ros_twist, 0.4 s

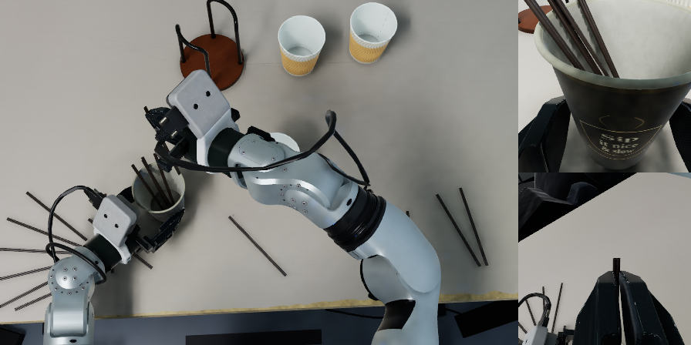R 371 108 238, 50 80 -33, 80 -58 -18, 3. L 328 124 41, 74 -63 -26, -65 -76 1, 61. Camera 65 -18 939, 32 0 -95, 1 -100 0

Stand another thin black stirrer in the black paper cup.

right_twist: {linear: {x: -0.031, y: 0.039, z: -0.122}, angular: {x: 0.08, y: -0.14, z: 0.05}}
right_gripper: {position: 0.000}
left_twist: {linear: {x: 0.000, y: 0.000, z: 0.000}, angular: {x: 0.00, y: 0.00, z: 0.00}}
left_gripper: {position: 0.058}
